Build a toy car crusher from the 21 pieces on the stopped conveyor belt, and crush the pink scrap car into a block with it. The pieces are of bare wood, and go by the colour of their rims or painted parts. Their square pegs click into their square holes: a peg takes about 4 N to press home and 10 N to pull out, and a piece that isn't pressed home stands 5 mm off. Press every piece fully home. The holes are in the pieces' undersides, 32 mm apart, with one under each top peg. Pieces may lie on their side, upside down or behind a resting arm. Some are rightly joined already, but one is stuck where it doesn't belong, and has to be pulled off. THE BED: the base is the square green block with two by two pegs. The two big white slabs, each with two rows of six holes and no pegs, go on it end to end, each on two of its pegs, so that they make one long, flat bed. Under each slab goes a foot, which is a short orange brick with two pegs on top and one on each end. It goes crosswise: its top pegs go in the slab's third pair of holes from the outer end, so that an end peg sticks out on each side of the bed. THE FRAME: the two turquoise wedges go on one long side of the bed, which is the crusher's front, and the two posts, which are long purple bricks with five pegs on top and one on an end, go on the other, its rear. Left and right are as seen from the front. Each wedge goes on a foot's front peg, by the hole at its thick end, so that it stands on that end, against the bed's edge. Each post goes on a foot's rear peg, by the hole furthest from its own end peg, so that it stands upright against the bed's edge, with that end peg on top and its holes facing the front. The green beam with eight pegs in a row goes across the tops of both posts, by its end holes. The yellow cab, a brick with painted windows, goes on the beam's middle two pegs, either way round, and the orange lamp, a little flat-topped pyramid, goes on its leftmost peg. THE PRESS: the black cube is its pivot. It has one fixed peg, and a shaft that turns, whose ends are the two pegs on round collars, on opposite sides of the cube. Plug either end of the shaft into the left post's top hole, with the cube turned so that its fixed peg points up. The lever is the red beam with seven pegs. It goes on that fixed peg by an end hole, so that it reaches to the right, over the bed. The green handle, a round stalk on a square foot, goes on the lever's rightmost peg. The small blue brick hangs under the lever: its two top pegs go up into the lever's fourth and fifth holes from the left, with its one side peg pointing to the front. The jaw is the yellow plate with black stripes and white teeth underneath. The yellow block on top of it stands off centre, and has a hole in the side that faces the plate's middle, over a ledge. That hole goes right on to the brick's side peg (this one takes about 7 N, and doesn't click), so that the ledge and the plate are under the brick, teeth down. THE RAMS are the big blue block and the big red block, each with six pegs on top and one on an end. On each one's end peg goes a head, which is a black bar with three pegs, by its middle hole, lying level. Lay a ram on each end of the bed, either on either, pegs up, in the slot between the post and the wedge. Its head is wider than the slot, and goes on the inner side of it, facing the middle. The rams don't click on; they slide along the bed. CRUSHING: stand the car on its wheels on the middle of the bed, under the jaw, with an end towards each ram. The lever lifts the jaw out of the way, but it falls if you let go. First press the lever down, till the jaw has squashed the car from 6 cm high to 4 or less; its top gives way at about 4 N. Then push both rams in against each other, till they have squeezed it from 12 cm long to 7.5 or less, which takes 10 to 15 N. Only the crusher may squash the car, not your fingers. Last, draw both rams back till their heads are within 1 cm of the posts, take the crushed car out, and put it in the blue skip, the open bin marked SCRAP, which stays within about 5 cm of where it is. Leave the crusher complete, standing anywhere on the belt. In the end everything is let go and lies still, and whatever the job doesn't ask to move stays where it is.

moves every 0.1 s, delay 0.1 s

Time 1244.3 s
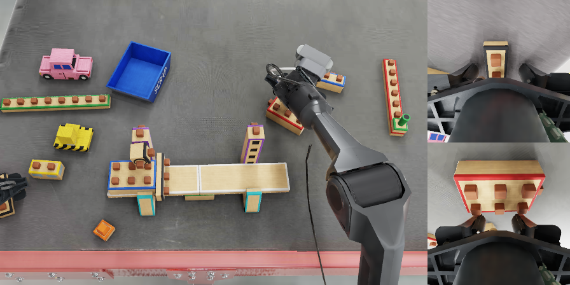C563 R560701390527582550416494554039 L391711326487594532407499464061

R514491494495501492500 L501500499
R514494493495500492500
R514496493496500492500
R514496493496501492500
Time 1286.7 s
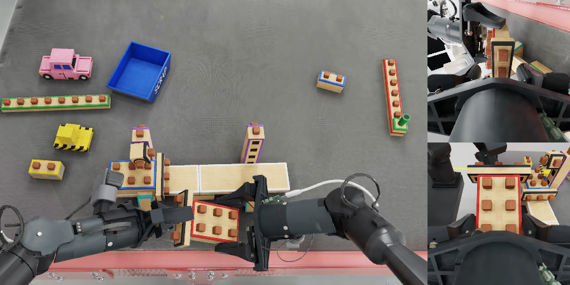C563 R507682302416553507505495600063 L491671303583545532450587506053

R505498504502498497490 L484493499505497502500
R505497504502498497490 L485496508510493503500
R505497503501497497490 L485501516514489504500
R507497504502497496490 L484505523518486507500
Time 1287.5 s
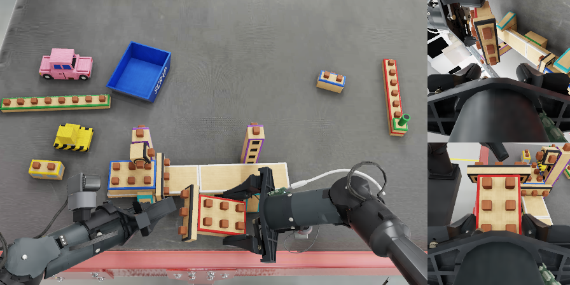C563 R511682306419559507503492600063 L482669310572542555441578518053

R512500508502498494490 L480507521520490517500
R513502510501499493490 L481506519520492519500
R514504511501499492490 L482506518520493521500
R515505512501499492490 L483505517520495522500
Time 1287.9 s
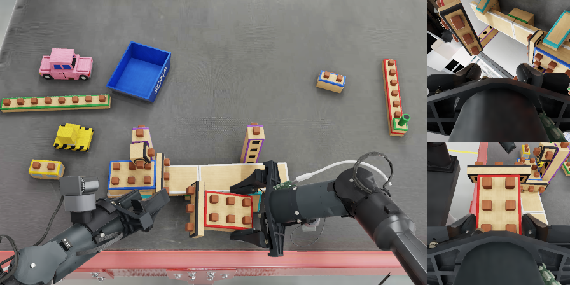C563 R515681308423563507501490599063 L477671315560541568428564525053

R515506513502499491490 L484505517520496524500
R516506513502500491490 L486505516519497526500
R517506514502500491490 L487505516519497527500
R518507515502501491490 L487504515518498526500
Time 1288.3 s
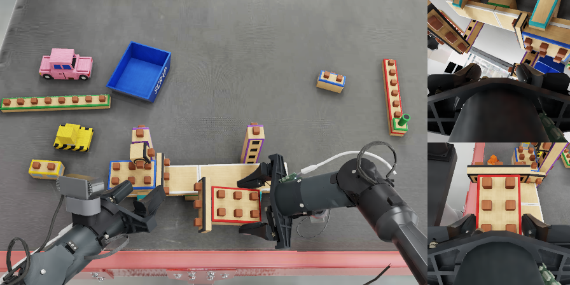C563 R519682312428569507499488599063 L474672319548541577414541532053

R519507515502501491490 L488502515519498526500
R519508516502501490490 L490500514519499527500
R519509516502501490490 L491498514519500528500
R519509517502501490490 L492497514519500528500
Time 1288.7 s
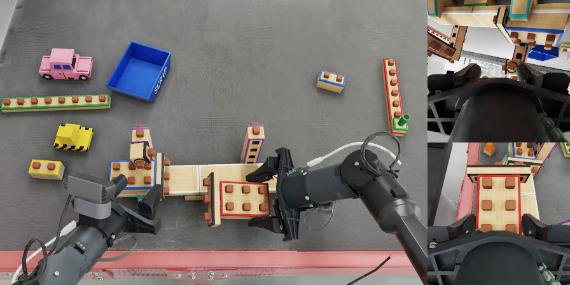C563 R524683315433574508498487599063 L472674321540542582408520534053

R519509517502501491490 L492494514519499527500
R520508517503501491490 L493491514519499527500
R520508517503501491490 L494489514520499527500
R518508516503501491490 L494488513519499528500
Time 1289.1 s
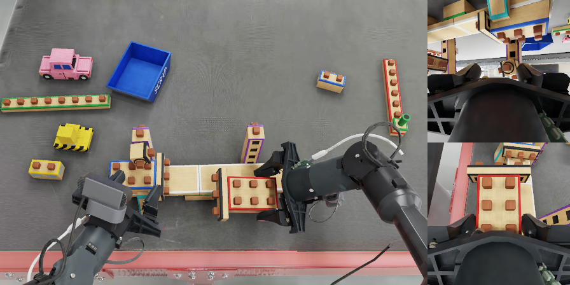C563 R529686319440579509497486599063 L471675323529542586407490536053

R517508516503501491490 L494487512519499528500
R517507515503501492490 L495486512519499528500
R517507516504501492490 L495485511519499527500
R514505514504501493490 L496484510516499520500
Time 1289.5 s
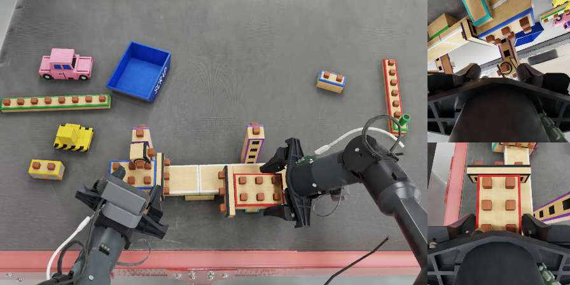C563 R532687321444582509496486599063 L470676325520541589413467535053

R513505513504501494490 L496483509515499519500
R514505514504501494490 L497482509515499518500
R514505515504501493490 L497482508516499520500
R512504514505501494490 L497482508516499523500
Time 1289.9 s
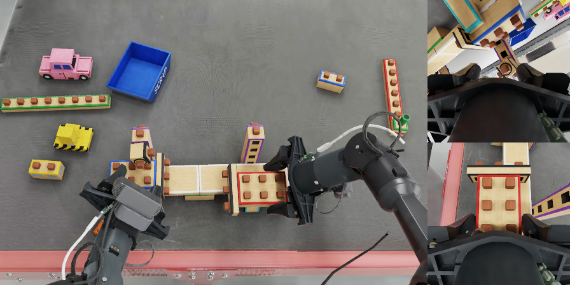C563 R534688323446584509496487599063 L470677325513540591419451534053

R510503512505501495490 L497482508517499525500
R509502511504501496490 L498482507517499527500
R509502510504501496490 L498481506516498527500
R508502510504501496490 L499480505516498525500
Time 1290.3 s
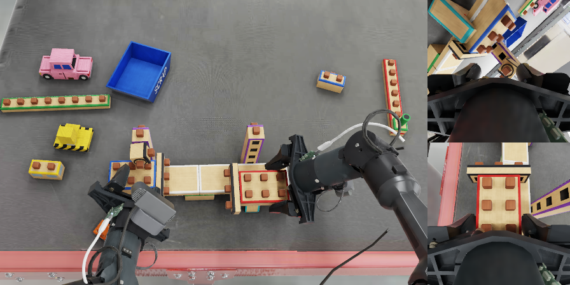C563 R534689323447584509496486599063 L470678325504539592433433531053

R508501510504501496490 L498480505515499523500
R508501510504501496490 L498478506514500516500
R508501510504501496490 L498477507514500510500
R508502509504501496490 L498476507513500507500
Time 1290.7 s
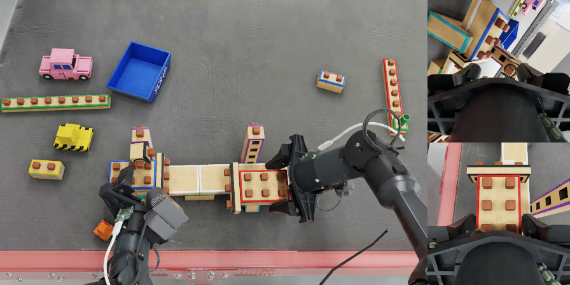C563 R534689324447584510496486599063 L470679325497538593446422530053

R508502509504501496490 L498476507513501505500
R507502508504501496490 L498475507513501505500
R506501507504501497490 L498476507513501505500
R505501507503501497490 L498476507513501505500
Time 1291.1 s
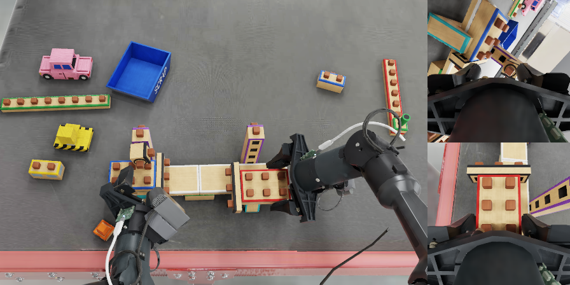C563 R535689324448585510496485599063 L470679325496538593447421530053

R505501507503500497490 L498476507513501505500
R505501507503500497490 L498476507513501505500
R504501506503500498490 L498476507513501505500
R504501506503501498490 L499477506512501504500
